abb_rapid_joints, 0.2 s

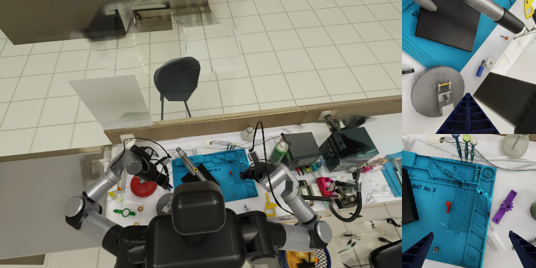R joints 3 -60 -19 -139 -63 84 -71, 338 -317 179, 53 15 -83, 26 -97 -1, 103. L joints -52 67 -34 -114 107 82 74, 283 103 204, -17 -53 -83, -56 -64 52, 0. Camera -83 -35 1323, 50 -3 -86, -11 -99 -2
T_ROB_R: MoveAbsJ [3.0,-60.4,-18.8,-139.1,-63.0,84.3,-70.8], vmax, fine, tool0;
T_ROB_R: g_MoveTo 103.4;
T_ROB_L: MoveAbsJ [-52.1,67.4,-34.4,-114.3,107.1,81.7,73.6], vmax, fine, tool0;
T_ROB_L: g_MoveTo 0.0;

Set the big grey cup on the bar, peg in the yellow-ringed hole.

T_ROB_L: MoveAbsJ [-54.4,65.2,-40.4,-118.5,99.7,83.9,66.5], vmax, fine, tool0;
